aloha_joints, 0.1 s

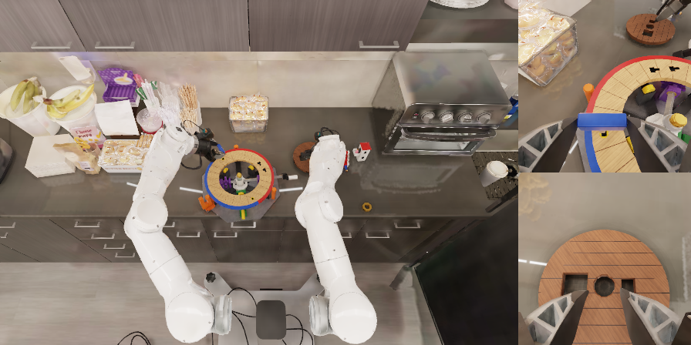R joints -165 104 51 -49 -164 30 31, 688 -202 63, 50 8 -86, 15 -99 0, 31. L joints -17 -55 36 -47 -80 19 -55, 646 193 158, 38 -56 -73, -85 -53 -4, 46. Camera -111 26 1234, 51 1 -86, 1 -100 -1
[-0.291, -0.966, 0.630, -0.824, -1.388, 0.325, -0.962, 0.59, -2.871, 1.822, 0.895, -0.860, -2.863, 0.530, 0.538, 0.40]

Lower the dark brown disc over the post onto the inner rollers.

[-0.342, -0.921, 0.660, -0.917, -1.304, 0.244, -0.920, 0.00, -2.873, 1.824, 0.894, -0.875, -2.865, 0.522, 0.546, 0.73]
